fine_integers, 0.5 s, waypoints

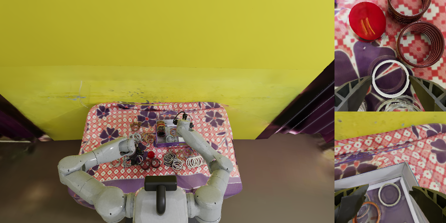R 589 -162 118, 62 -14 -77, -23 -97 -1, 72. L 346 170 14, 0 -21 -98, -100 2 0, 61. Camera -99 -5 1279, 56 -2 -83, -1 -100 3
58924,-16217,11787,28734,-3382,10336,7206,34584,17024,1374,20897,-21316,2231,6093

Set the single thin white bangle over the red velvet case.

58876,-16023,11776,28758,-3380,10345,7106,34980,16740,2040,20896,-21315,2233,2074
